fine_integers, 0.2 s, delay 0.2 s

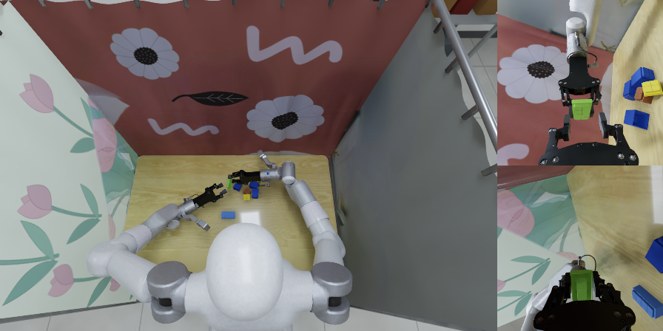R 462 78 138, 1 96 -27, -21 -27 -94, 31. L 413 128 133, 48 -87 10, -26 -25 -93, 42. Camera 13 -3 1288, 41 1 -91, 0 -100 -1
46215,7834,13766,-18400,1964,1390,3061,41309,12808,13282,-8534,18481,-22462,4225

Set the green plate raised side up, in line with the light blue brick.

46181,7502,13385,-18246,2513,1638,1766,41312,12823,13286,-8535,18497,-22467,4293
